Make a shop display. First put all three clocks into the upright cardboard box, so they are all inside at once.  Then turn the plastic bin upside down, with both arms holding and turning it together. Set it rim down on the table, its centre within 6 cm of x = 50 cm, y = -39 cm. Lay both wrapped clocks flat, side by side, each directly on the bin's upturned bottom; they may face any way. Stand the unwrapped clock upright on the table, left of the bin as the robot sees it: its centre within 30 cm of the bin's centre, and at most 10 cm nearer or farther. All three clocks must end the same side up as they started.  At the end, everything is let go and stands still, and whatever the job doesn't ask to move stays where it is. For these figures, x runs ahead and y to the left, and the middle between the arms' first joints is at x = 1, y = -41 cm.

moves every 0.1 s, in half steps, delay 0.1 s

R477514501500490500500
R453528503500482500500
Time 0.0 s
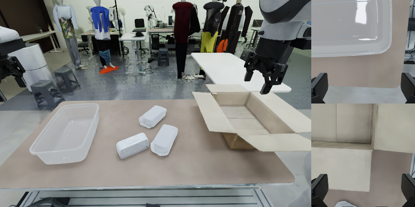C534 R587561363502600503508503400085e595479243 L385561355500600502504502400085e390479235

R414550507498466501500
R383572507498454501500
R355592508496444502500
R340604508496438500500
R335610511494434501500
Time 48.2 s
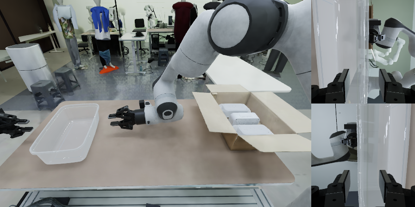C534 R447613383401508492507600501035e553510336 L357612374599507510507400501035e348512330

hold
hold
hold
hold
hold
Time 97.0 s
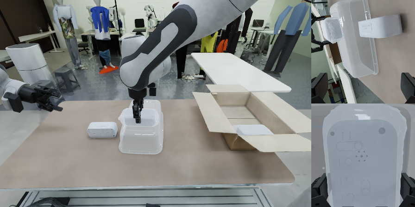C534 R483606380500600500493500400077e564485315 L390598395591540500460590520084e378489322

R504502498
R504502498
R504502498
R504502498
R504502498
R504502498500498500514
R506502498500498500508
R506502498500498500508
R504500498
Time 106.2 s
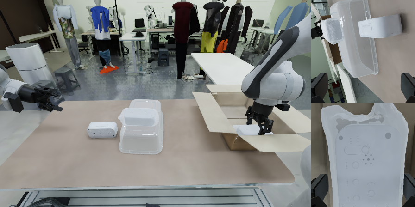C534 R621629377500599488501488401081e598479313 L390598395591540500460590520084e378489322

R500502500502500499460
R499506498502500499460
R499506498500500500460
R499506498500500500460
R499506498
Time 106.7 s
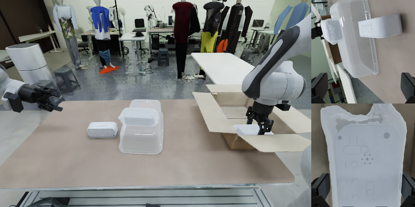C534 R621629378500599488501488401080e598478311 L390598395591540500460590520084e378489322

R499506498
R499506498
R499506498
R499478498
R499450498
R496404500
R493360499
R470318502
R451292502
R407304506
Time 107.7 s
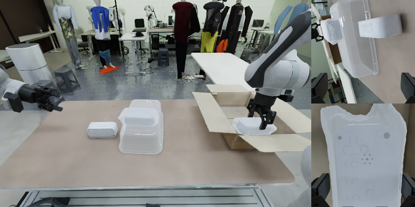C534 R618612381499599488503488401080e597474302 L390598395591540500460590520084e378489322

R373326509500504496490
R344376511499506494490
R328418516498508494490
R323454518496508495490
R322474523495510498490
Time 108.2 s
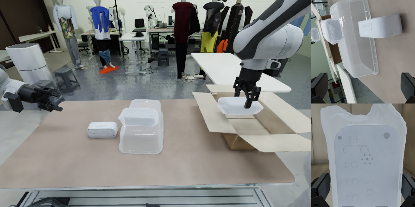C534 R590592386499600491503491400080e593471288 L390598395591540500460590520084e378489322

R325482528495510498490
R327486534492510497490
R326488541492510497490
R325488543494510496490
R324488546494512496490
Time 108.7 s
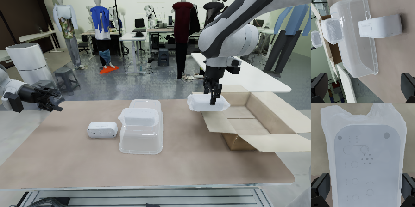C534 R555592392498600491502491400080e587473297 L390598395591540500460590520084e378489322

R324488546494512496490
R324486546493512494490
R325486548493510494490
R324486551495510493490
R325486554495510493490
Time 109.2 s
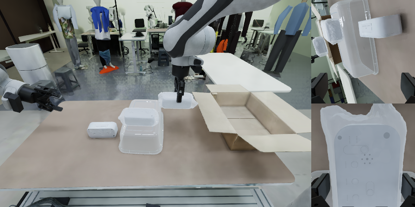C534 R520593399496599490499490401080e577480311 L390598395591540500460590520084e378489322

R330486554496510491490
R335486556498508490490
R366508552499508487490
R396528547499508487490
R443544535499508487490
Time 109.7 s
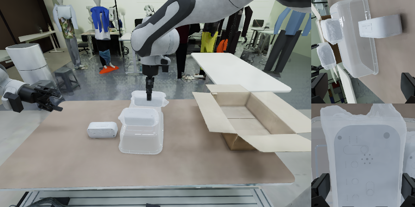C534 R489596405495599488497488401079e565491325 L390598395591540500460590520084e378489322

R480548528502506488490
R502532521502506488490
R509514520504506489490
R510496518507506491490
R513500514504504489490
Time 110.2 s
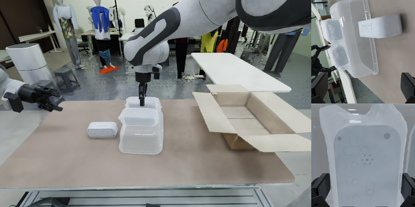C534 R485604407495599486496486401080e560498331 L390598395591540500460590520084e378489322

R513498514504504489490
R512498512504504489490
R514498511504504489490
R514498511504504489490
R514498511504504489490
R514498511504504489490
R514498511504504489490
R513498510504504489490
R511498506503504492490
R511498504501502493490
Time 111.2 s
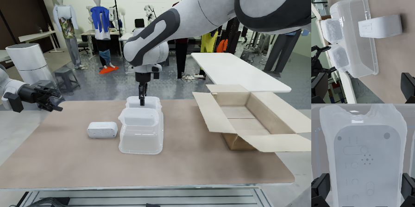C534 R485604408497599488495488401080e560498331 L390598395591540500460590520084e378489322

R510498502
R510498502
R510498502
R510498502
R509498500
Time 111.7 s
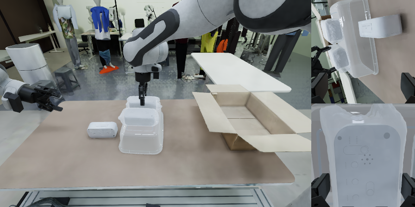C534 R486604409498599488494488401080e560499331 L390598395591540500460590520084e378489322

R506498499
R504500498
R503500497
R503500497
R503498497
R503498497
R501498497
hold
R501498497
R501498497
R501498497500500500514
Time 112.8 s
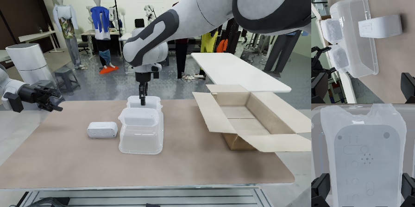C534 R487604409500599488494488401079e559499331 L390598395591540500460590520084e378489322

R501498497500500500506
R500498496500500500506
R498496496
R496494495
R496492495
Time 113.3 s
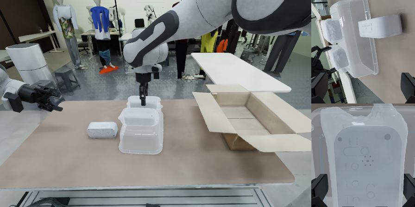C534 R487605409501599488493488401085e560499331 L390598395591540500460590520084e378489322

R496492495
R496492495
R496492495
R496492495
R499486492
R502480490
R503466488
R504452485
R503428488
R502410490
R499396494
R498390494
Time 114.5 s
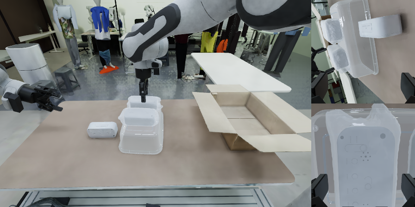C534 R488597409501599489494489401085e561496328 L390598395591540500460590520084e378489322

R534386479
R569386463
R615412443
R647438427496498506500
R651464421496496506500
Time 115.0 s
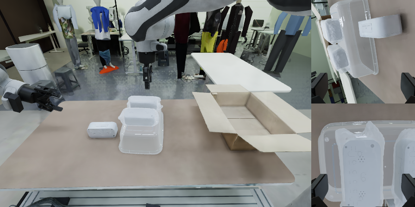C534 R501579406502599489492489401085e568487320 L390598395591540500460590520084e378489322

R642480421496496506500
R606488432499496507500
R576494443501496508500
R541496458504496509500
R518496470504496509500
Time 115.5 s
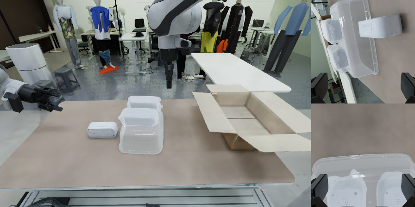C534 R519577399503599487492487401085e576479310 L390598395591540500460590520084e378489322

R505496481504496509500
R501496487502496510500
R498496490502496510500
R498496490502496510500
R498496490502496510500
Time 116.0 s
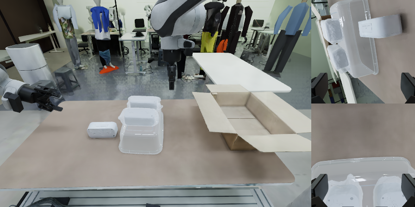C534 R519577397503599487492488401085e577478308 L390598395591540500460590520084e378489322

R498496490502496510500
R498496490502496510500
R499494492502496510500
R499494492501496508500
R500494491502496506500
R501494493502496506500
R501496493502496506500
R499496494502498506500
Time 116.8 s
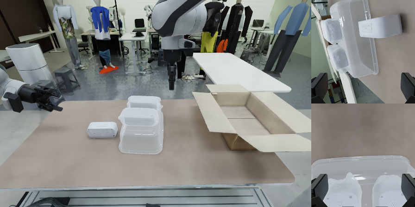C534 R519577397502599488493488401085e578477307 L390598395591540500460590520084e378489322

R499496494502498506500
R499496494
R499496494
R499496494
R499496494
R501498493
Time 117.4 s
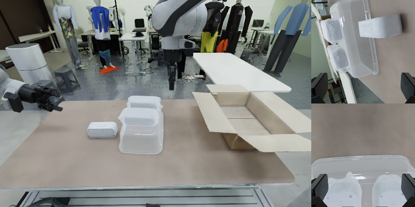C534 R519577397501599488493489401085e578477306 L390598395591540500460590520084e378489322

R502498495
hold
hold
hold
hold
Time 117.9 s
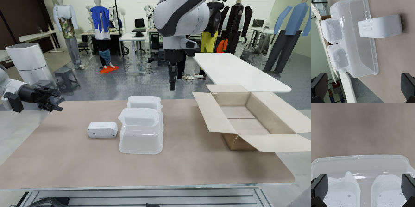C534 R519577396499599489494489401085e579476305 L390598395591540500460590520084e378489322

hold
hold
hold
hold
hold
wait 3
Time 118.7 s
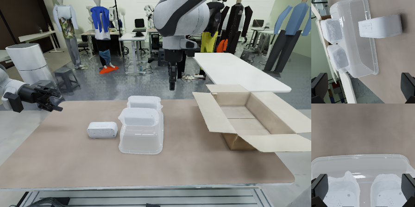C534 R519577396499599489494489401085e579476305 L390598395591540500460590520084e378489322

hold
hold
hold
hold
hold
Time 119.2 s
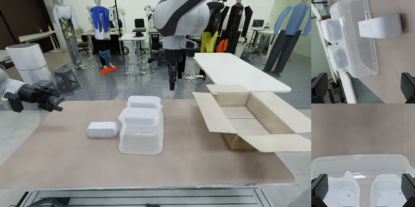C534 R519577396499599489494489401085e579476305 L390598395591540500460590520084e378489322

done
